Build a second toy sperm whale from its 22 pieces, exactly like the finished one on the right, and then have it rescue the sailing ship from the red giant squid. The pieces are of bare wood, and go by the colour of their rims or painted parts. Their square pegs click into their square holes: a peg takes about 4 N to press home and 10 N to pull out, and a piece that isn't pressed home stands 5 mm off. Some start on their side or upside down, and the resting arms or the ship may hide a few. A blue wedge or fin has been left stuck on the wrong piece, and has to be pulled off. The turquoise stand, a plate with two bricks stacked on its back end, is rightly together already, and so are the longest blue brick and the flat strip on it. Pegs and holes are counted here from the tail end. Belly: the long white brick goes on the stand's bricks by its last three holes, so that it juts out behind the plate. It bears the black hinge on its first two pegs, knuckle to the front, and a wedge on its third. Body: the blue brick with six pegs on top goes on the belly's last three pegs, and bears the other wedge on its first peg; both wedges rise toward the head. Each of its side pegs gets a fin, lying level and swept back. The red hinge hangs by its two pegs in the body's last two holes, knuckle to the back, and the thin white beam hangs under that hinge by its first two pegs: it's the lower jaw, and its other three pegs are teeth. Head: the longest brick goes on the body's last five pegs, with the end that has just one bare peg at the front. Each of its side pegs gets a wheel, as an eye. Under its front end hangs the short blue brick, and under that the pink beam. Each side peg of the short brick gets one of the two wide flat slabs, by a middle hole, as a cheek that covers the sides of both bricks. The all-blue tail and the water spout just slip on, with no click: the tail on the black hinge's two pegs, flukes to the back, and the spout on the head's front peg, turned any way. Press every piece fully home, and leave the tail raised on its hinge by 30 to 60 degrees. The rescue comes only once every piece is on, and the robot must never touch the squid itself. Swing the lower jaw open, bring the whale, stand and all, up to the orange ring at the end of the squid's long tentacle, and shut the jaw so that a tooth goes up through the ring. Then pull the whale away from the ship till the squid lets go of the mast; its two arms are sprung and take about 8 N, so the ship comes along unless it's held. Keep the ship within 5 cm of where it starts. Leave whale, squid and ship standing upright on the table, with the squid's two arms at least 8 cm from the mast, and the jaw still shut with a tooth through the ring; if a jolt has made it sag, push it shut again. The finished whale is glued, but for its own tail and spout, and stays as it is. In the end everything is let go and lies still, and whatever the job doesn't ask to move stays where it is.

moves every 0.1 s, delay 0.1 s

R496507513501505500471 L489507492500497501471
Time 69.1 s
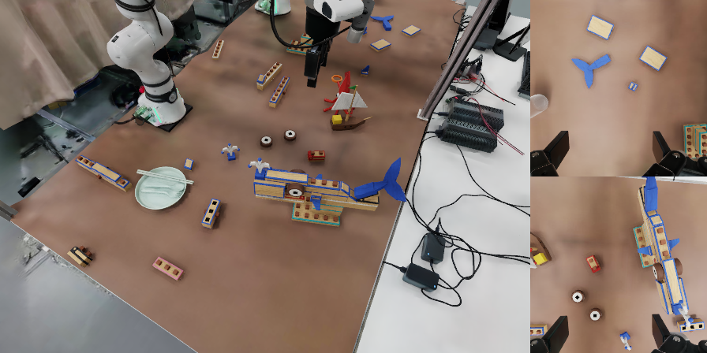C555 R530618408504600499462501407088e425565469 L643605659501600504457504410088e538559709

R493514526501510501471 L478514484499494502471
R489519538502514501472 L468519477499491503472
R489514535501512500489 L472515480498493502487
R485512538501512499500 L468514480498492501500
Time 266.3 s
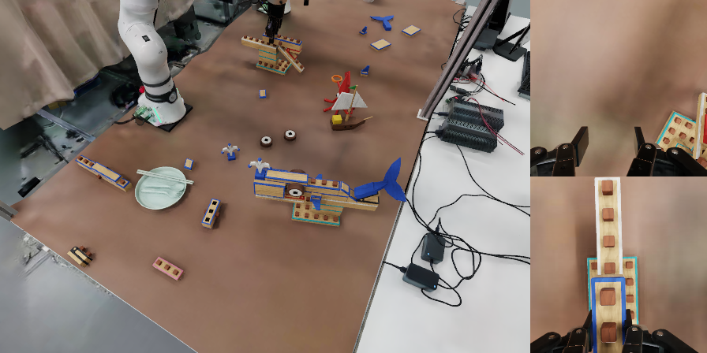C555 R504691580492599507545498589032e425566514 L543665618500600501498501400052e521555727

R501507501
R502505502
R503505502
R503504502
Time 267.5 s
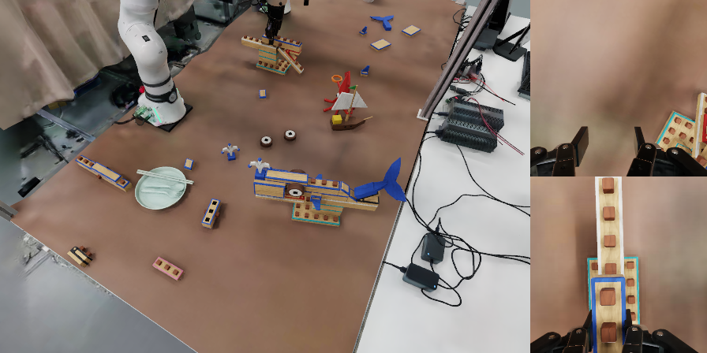C555 R504692580492599507545498589032e425567514 L543665618500600501498501400052e521555727

R501502501
R500502500
R499502500
R499502500
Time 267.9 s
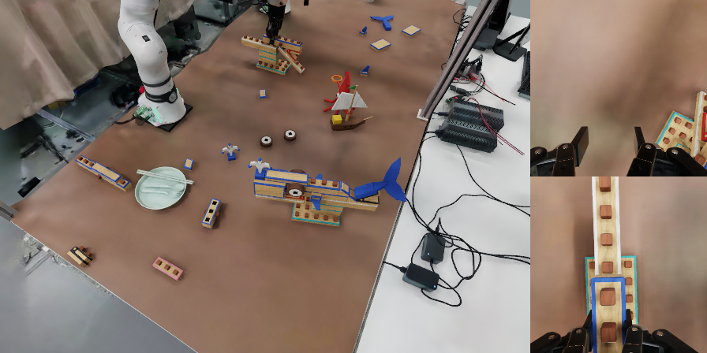C555 R505692580492599507545498589032e426567514 L543665618500600501498501400052e521555727

R499502499
R498502500
R498501500
R498502500
R498502501
R498502502
R498502502
R498502502
R498502502
R498502502
R498502502
R498502502
R498502502
R498502502
R498502502
R498502501
R498501499499499499490
R497502499
R496502499
R496502499
R495502498
R495502498
R495502498
R495502498
R495502498
R495502498
R495502498
R495502498
R495502498
R496493499
R498484499
R498484499
R498484499
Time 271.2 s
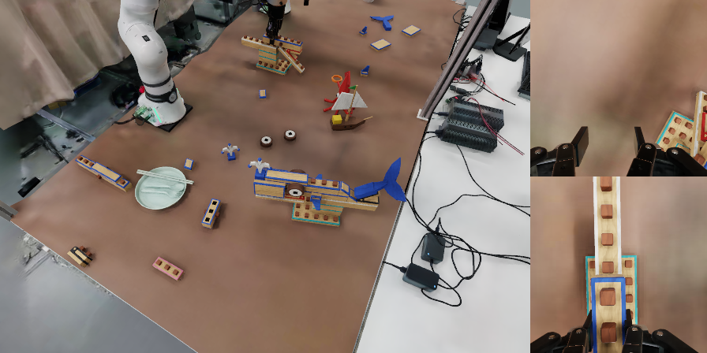C555 R505692581493600506544498590032e426567514 L543665618500600501498501400052e521555727

R498486499
R498487498
R498490498
R498493497
R498494497
R498496497
R498496497
R498496497
R498496497
R498496497
R498496497
R498496498
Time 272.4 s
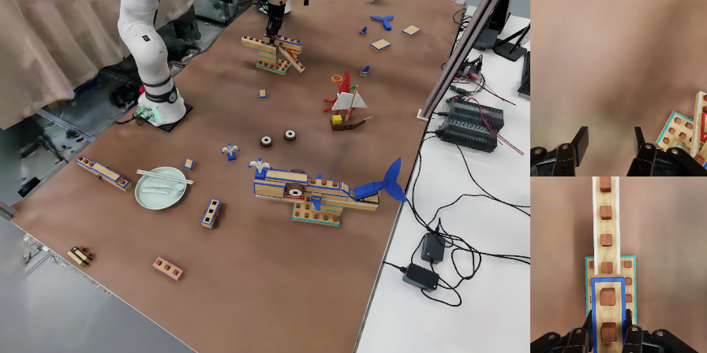C555 R505692581493600506544498590032e426567514 L543665618500600501498501400052e521555727

R497496498
R497496498
R497496498
R497496498
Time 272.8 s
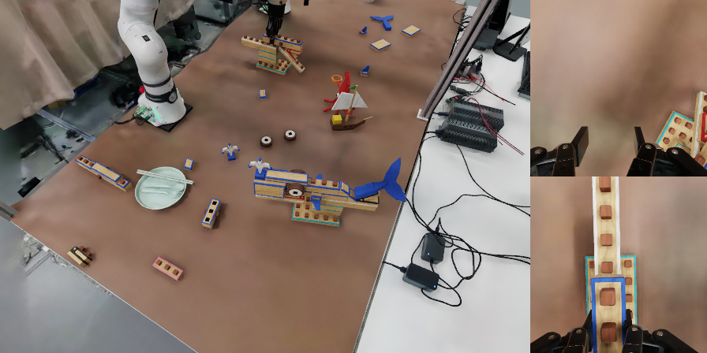C555 R505692581493600506544498590032e425567514 L543665618500600501498501400052e521555727

R498497498
R499498499
hold
hold
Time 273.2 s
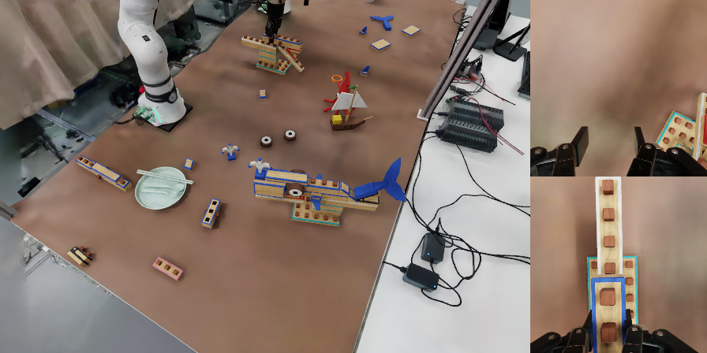C555 R504691580493600506544498590032e424566514 L543665618500600501498501400052e521555727

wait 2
R501504501
R502507502
R502509502
R503509502
R504508503
R505507504
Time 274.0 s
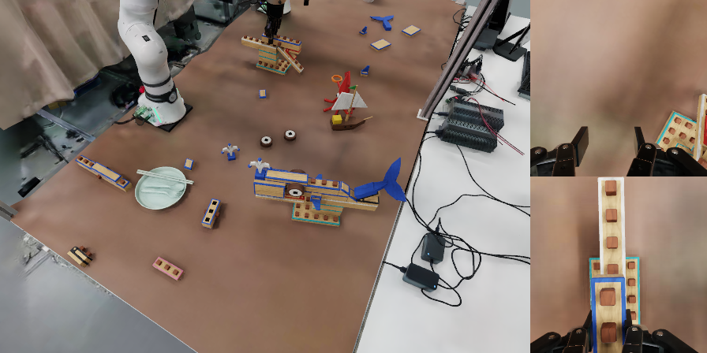C555 R503691579492600505544498590032e424566514 L543665618500600501498501400052e521555727

R505507504
R505507504
R505507504
R505506504
R505505504
R504503504
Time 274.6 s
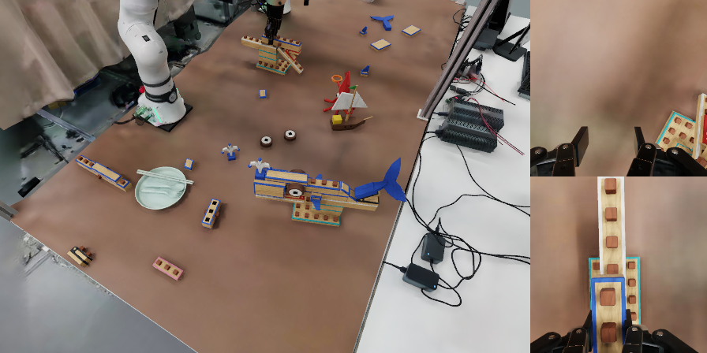C555 R504692580493600506544498590032e425566514 L543665618500600501498501400052e521555727

R504502503
R503502503
R502502502
R501502501
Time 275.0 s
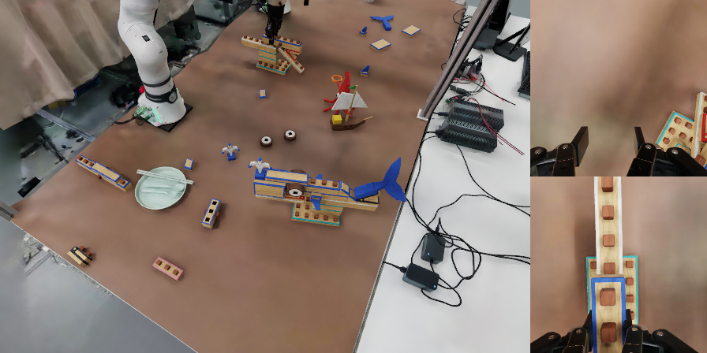C555 R504692580493600506544498590032e425567514 L543665618500600501498501400052e521555727

R500502500
R500502500
R500502500
R499502499
R499502498
R498502498
R498502497
R498502496
R497503496
R497503496
R497502496
R497503496
R497502496
R497502496
R497502496
R497503496
R497503496
R498502497
R499502498
R498502498
R498502497
R497502496
R497502496
R497502496
R497502496
R497502496
R497502496
R497502496
R497502496
R497502496
R497502496
R498493497
R499484498
R499484498
R499484498
R498487497
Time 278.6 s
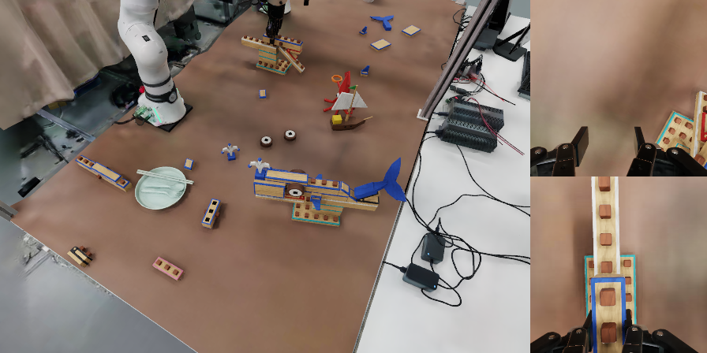C555 R505692581494600506544497590032e425567514 L543665618500600501498501400052e521555727

R497490497
R497494496
R497497497
R496499497
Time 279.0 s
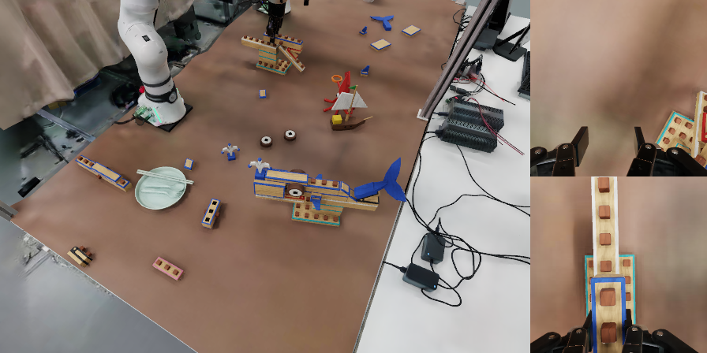C555 R505691581493600506544498590032e425567514 L543665618500600501498501400052e521555727

R496500497
R496500497
R496500497
R496500497
R496500497
R496500497
R497500497
R497499498
R498498498
R499497499
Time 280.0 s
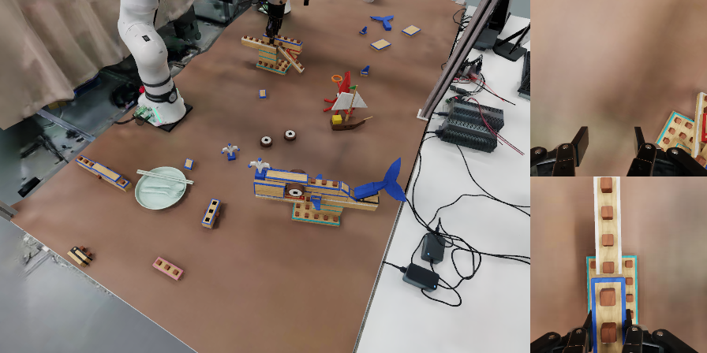C555 R504692580492600505544499590032e425567514 L543665618500600501498501400052e521555727

R500497499
R500497499
hold
hold
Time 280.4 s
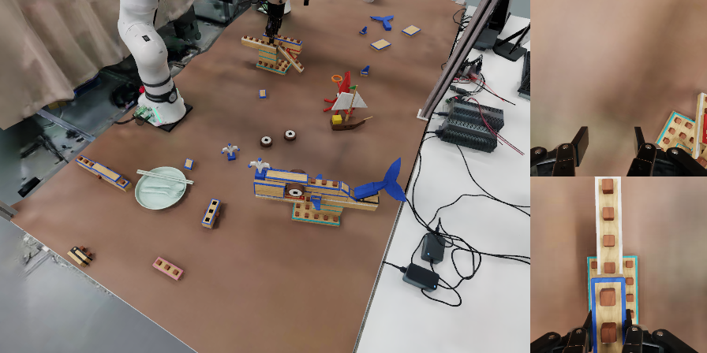C555 R504691580493600506544498590032e425566514 L543665618500600501498501400052e521555727

hold
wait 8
R500504502
R500507502
R501509503501500501490
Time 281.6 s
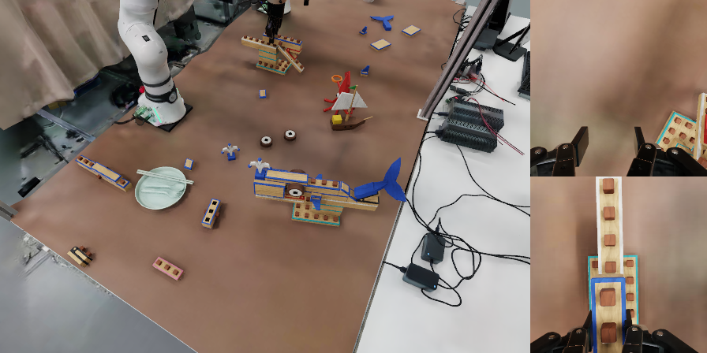C555 R504691580493600506544498590032e424566514 L543665618500600501498501400052e521555727

R501509503
R501507503
R502506504
R502506505
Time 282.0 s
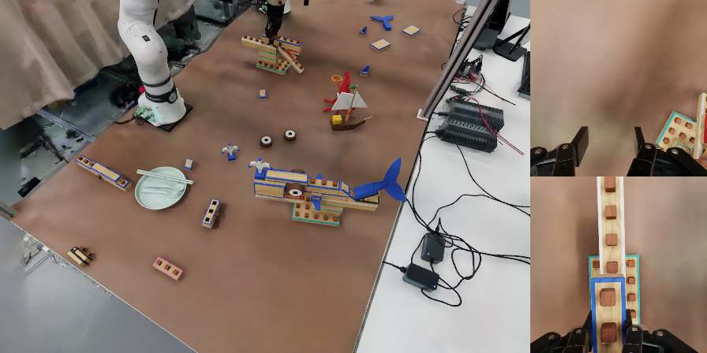C555 R504692579493600506545498589032e425566514 L543665618500600501498501400052e521555727

R502506505
R502506505
R501505505
R501503505
R501502505
R501502505
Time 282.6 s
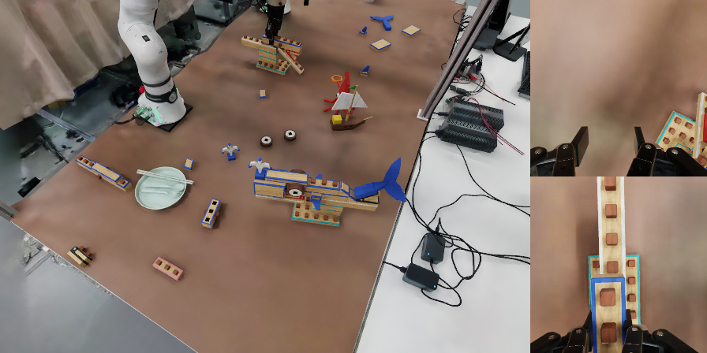C555 R504692579493600506544498590032e425567514 L543665618500600501498501400052e521555727

R501502505
R501502504
R500502502
R499502500
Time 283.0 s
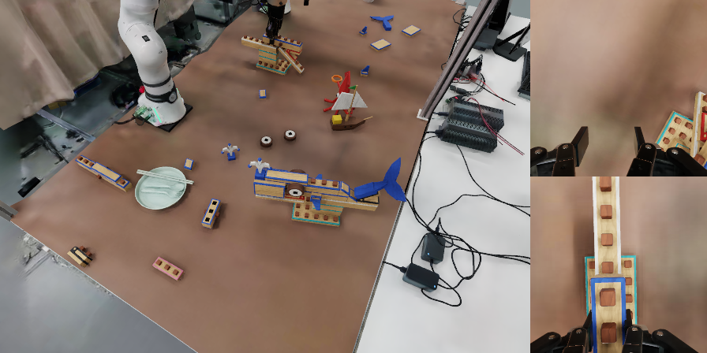C555 R505692581493600507544497590032e425567514 L543665618500600501498501400052e521555727

R499502499
R499502499
R499502499
R498502498499500499490
R497502498
R497502497
R496503496
R495503496
R495503496
R496503496
R495503496
R495503496
R496503496
R496503496
R496503496
R495503496
R497502497
R498502499
R497502498
R497502497
R496503497
R495503496
R495503496
R495503496
R495503496
R495503496
R495503496
R495503496
R495503496
R495503496
R497494498
R498485499
R499480500
R500475500
R499474498
R497474495
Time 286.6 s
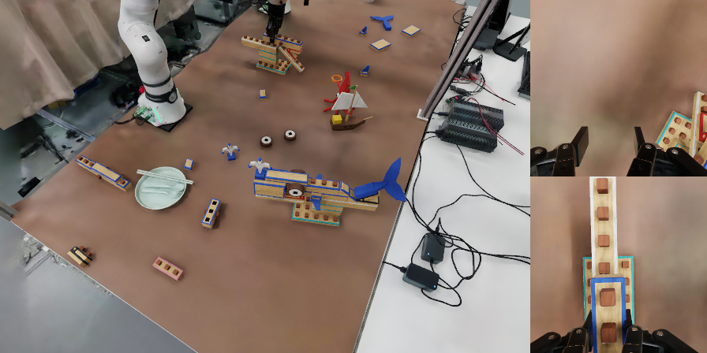C555 R505691582493599507544496590032e425567514 L543665618500600501498501400052e521555727

R495477493
R494479493
R494480493
R494482493
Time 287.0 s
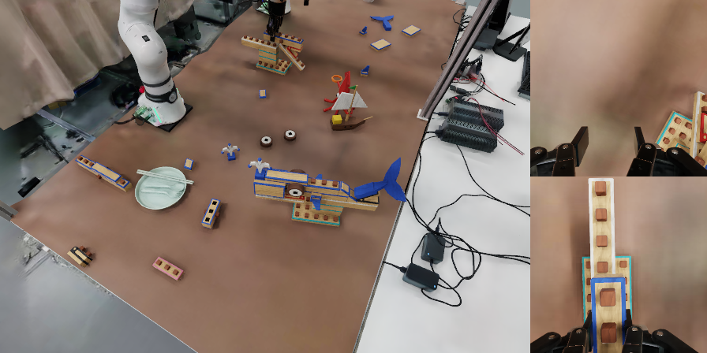C555 R505689582493599508544496590032e425566514 L543665618500600501498501400052e521555727

R494482493
R495482493
R495484493
R497488494
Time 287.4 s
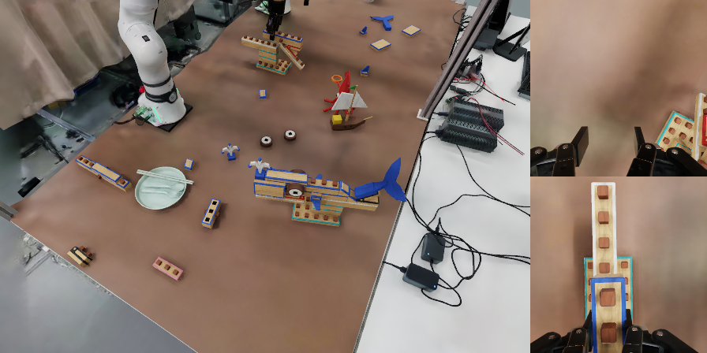C555 R505685582493599507544497590032e423565513 L543665618500600501498501400052e521555727

R498495494
R498502495
R499505496
R500505498
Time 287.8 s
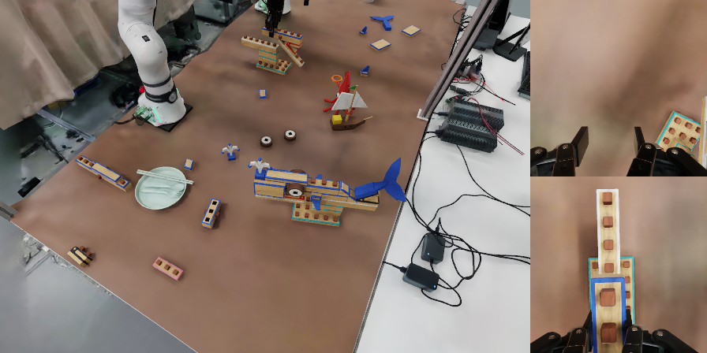C555 R504684580493600506544498590032e422564512 L543665618500600501498501400052e521555727

R502503500
R503501502
R503500503
R503501503
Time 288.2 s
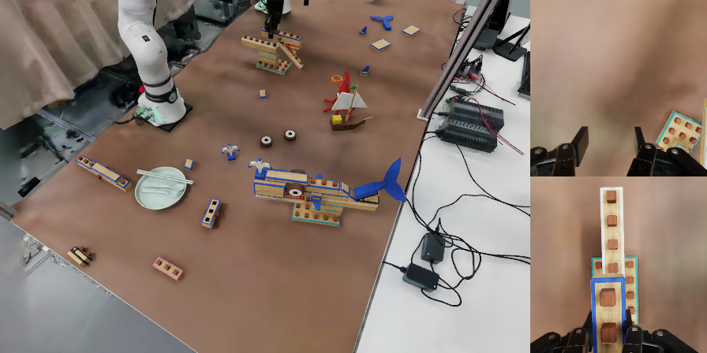C555 R504685580493600506545498590032e422564512 L543665618500600501498501400052e521555727

R502501502
R502501501
hold
hold
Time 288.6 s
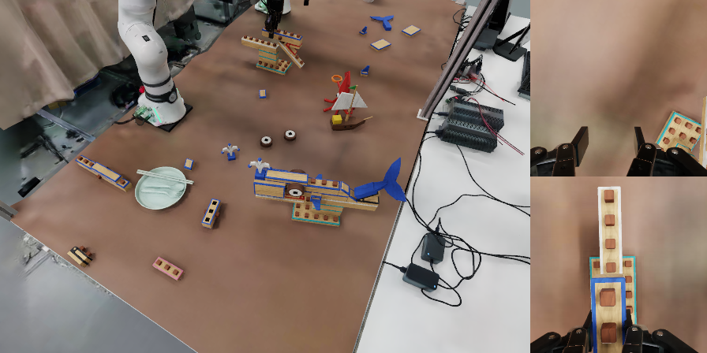C555 R504685580494600506545497589032e422564512 L543665618500600501498501400052e521555727

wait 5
R500486501 L500505492499495502500
R500471501 L500510484498491504500
R500457501 L501514475497487506500
R498457499 L500513477497489506500
R496451497499501501490 L501514474497488507500
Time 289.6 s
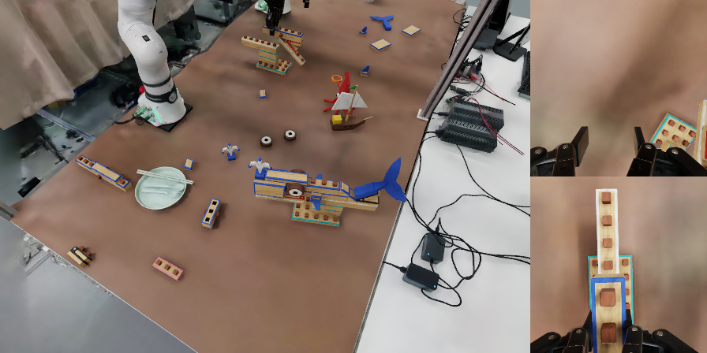C555 R505678581494600507544497590032e420563511 L544668614497600499506499400052e521555724

R495449495499502501490 L501513471497487507500
R495446494499503501490 L501513467496485508500
R495456495 L501510472497488507500
R491460488498509501490 L502514467496486508500
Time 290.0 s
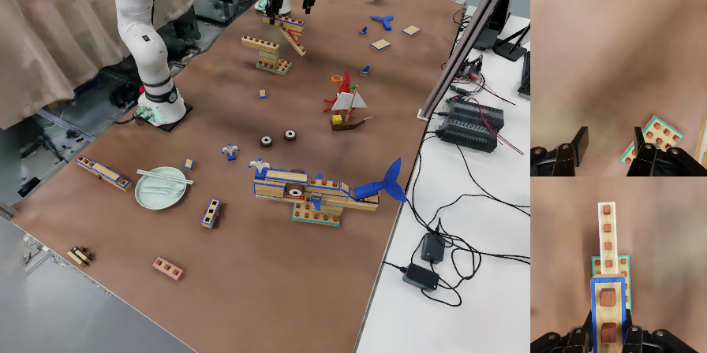C555 R505664580495600507547497588032e416561508 L544673607491599494520496402052e521555716

R487464482498516502490 L502517460495482509500
R488473484498514502490 L501513466496485508500
R485478481498517502490 L502516463496484508500
R483484478498520502490 L501518458495482509500
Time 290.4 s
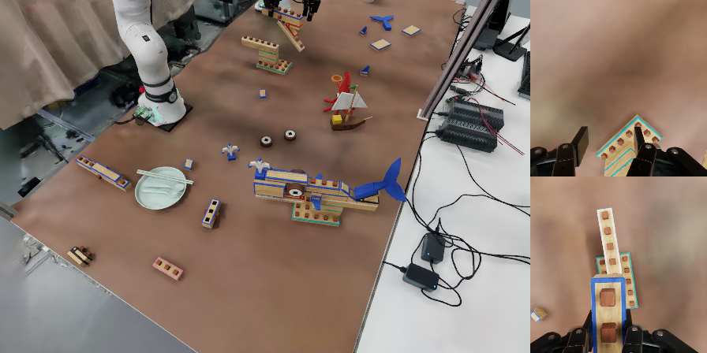C555 R504657577495600506561498579032e412559505 L545678599485598488536494407052e521556707

R483490481498516502490 L501513465495485507500
R481492478498517502490 L502516462495484507500
R479493475498520502490 L502518458495481509500
R481493479498515501490 L501512465495485507500
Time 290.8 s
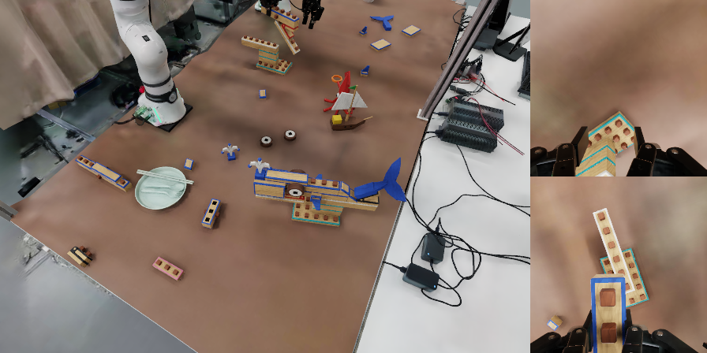C555 R501657572494600505575501566032e409558502 L545683590480596480551493414052e521558698

R480493477498517501490 L503516461495484507500
R480493476498520501490 L503518457494482508500
R483494480498516501490 L502513464495486507500
R483494478498517501490 L502516461495485507500
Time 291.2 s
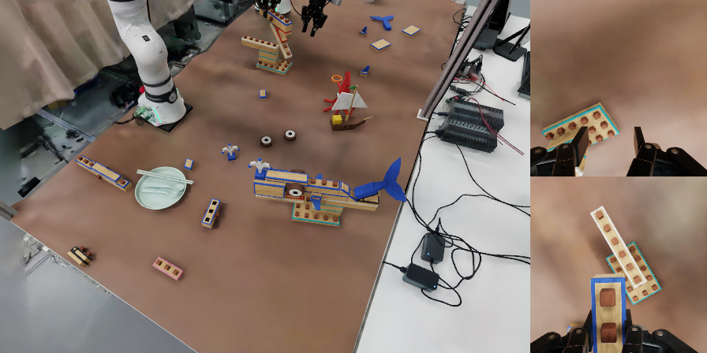C555 R498656568494600504585503552032e406557500 L546687582477594474564494423052e520561691

R482495477498520501490 L503518457494483508500
R484495481499516501490 L503513464494486506500
R483495479499517501490 L505517461494485506500
R483494477499520500490 L507518458493483507500
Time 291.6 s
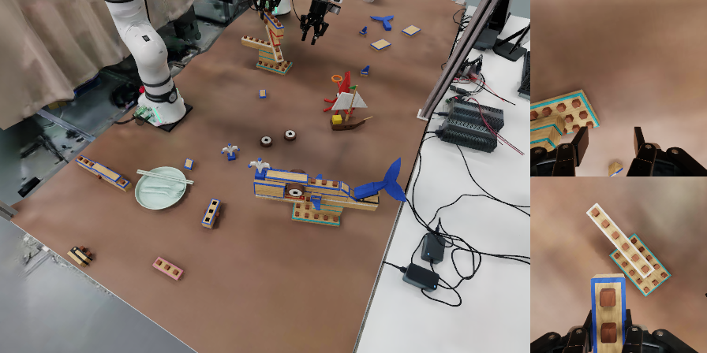C555 R495656563494600504594505534032e403556497 L545693572475590465577497436052e520565681

R486494481499516500490 L507513465494487506500
R485494479499518500490 L508516462494486506500
R485494478499520500490 L508518457493483508500
R487495481499516500490 L508512464494486506500
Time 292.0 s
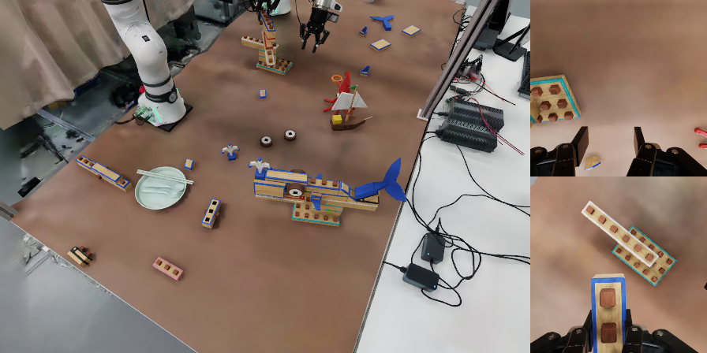C555 R493656559494600503599506515032e400555495 L546698563475587457587501450052e520570674

R487495480499518500490 L507509475495492503500
R486495479498520500490 L507503484497497501500
R485495477498524500490 L506497489497498500500
R484495476498526500490 L505495491497499500500
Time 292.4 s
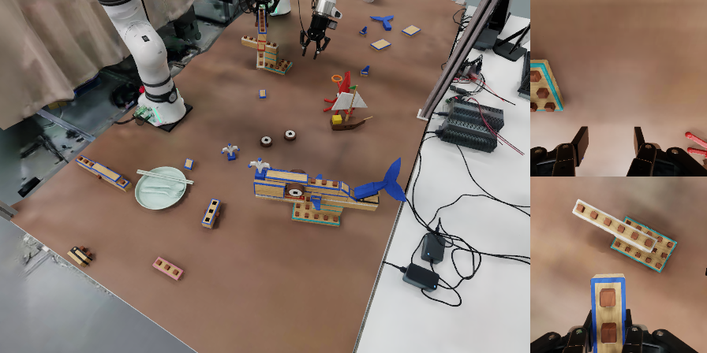C555 R491656555493600503600507494032e397555493 L547700560475586455589502454052e521572670

R484494476498526500490 L504495493497499500500
R484494476498526500490 L503497494
R484494477498527500490 L503499497
R485495477498527500490 L502500498
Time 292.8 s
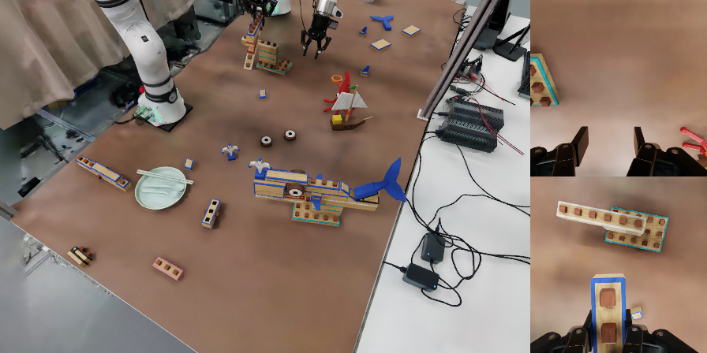C555 R489656550494600502595507470032e393554491 L547699558475585453589501454052e521573670

R485495478498527500490
R486495479497527500490
R487495480497527500490
R487494481497526500490
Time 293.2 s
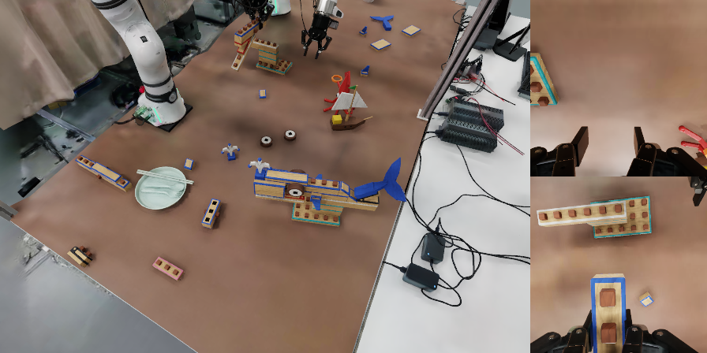C555 R487656545494600502583506444032e390554489 L548699558476585453589500454052e521573670

R488494482497526500490
R489494482497526500490
R489494482497527500490
R490494483497526500490
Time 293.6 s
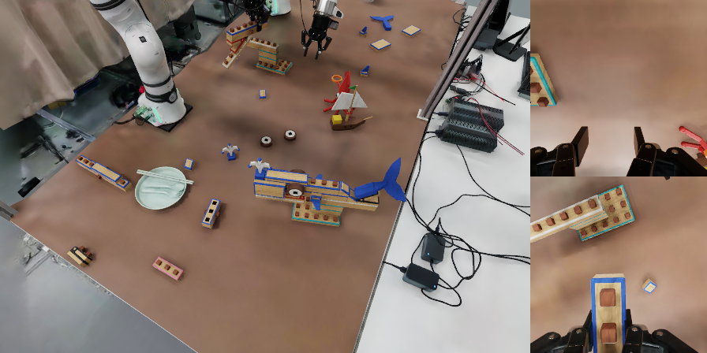C555 R486656541494600502562505421032e388554488 L548699558476585453589500454052e521573670

R490495486498519500490
R491495487497519500490
R492495486497521500490
R493494486497524500490
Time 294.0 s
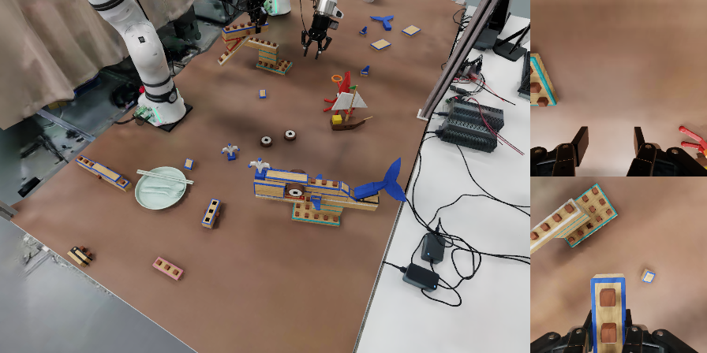C555 R486656539494600501543503410032e386554488 L548699558476585453589500454052e521573670

R494494485497526500490
R493494488498518500490
R492494490498510500490
R491494493498504500490
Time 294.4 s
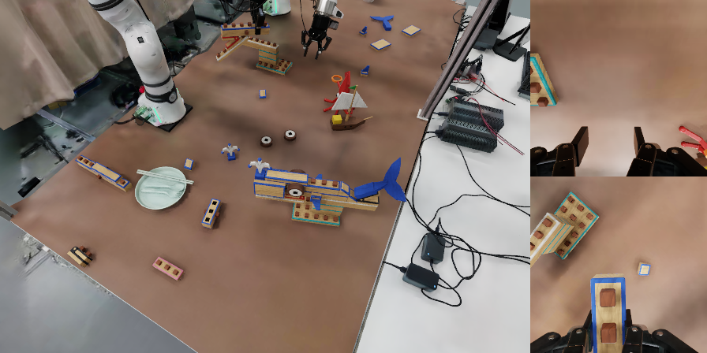C555 R487656537495600501527502404032e386554488 L548699558476585453589500454052e521573670

R491494494
R491494494
R491494494
R492495494
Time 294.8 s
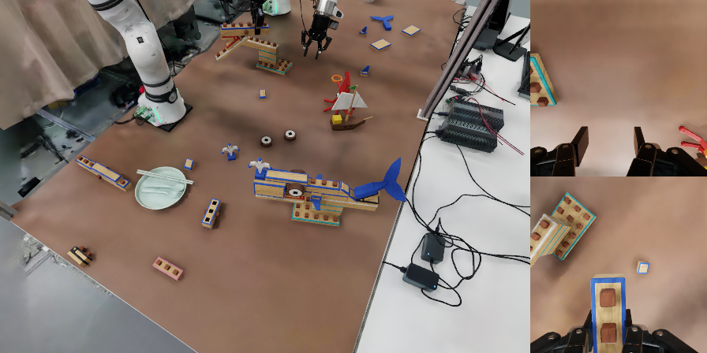C555 R486656536494600500525501403032e385554488 L548699558476585453589500454052e521573670

R494496496
R496498498
hold
hold
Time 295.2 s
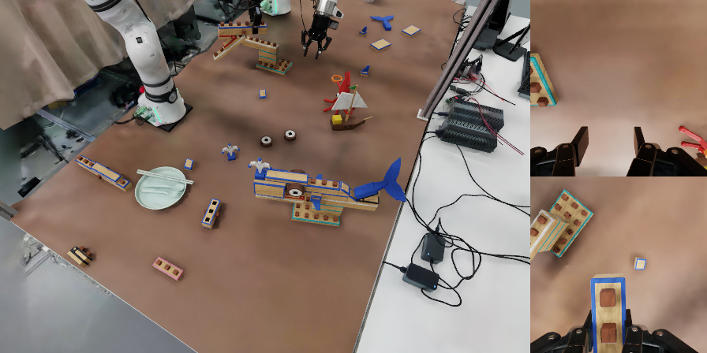C555 R484654535495600499525500403032e382555488 L548699558476585453589500454052e521573670

R502502501
R502501501
R502501502
R502501502
R502501502
R502501502
R502501502
R502501502
R502501502
R502501502
R502501502
R502501502
R502501502
R503500502
R503500502
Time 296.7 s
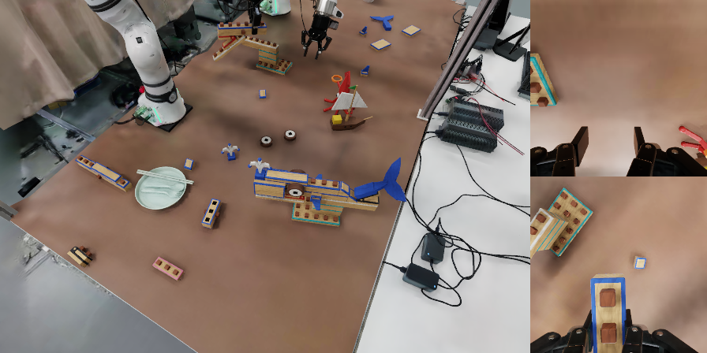C555 R484655535494600499525500403032e383555488 L548699558476585453589500454052e521573670

R504499499500508500490
R505499496499516500490
R506499494499523500490
R508499492498526500490
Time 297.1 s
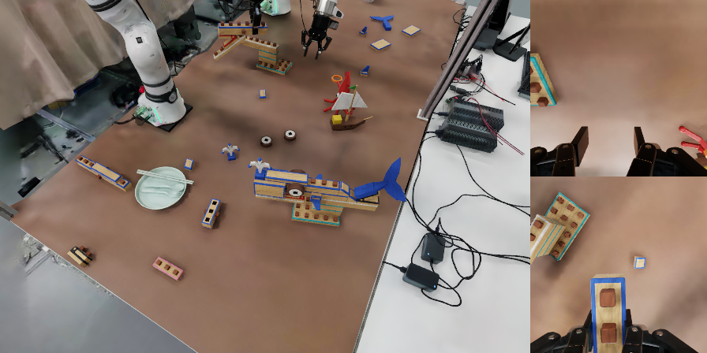C555 R486655535495600499510500401032e383555488 L548699558476585453589500454052e521573670

R509499491498527500490
R510500491498527500490
R510500492497527500490
R511500492497527500490
